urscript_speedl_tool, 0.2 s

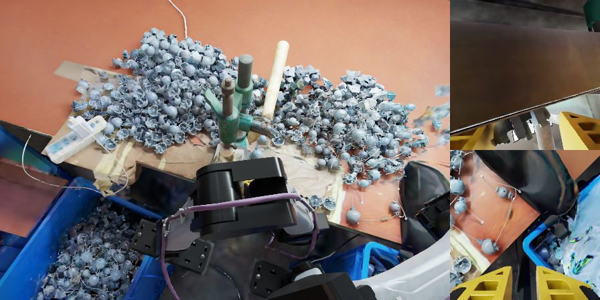R 408 494 94, 36 91 19, 45 0 -89, 13. L 95 679 253, -25 48 84, -97 -15 -21, 44. Camera 702, 0 88 47, 100 0 0

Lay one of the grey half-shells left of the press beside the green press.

speedl(in_tool([0.000, 0.000, 0.000, 0.00, 0.00, 0.00]), a=5) # right
rq_move(220) # right
speedl(in_tool([-0.048, 0.016, -0.068, -0.01, 0.01, -0.02]), a=5) # left
rq_move(138) # left
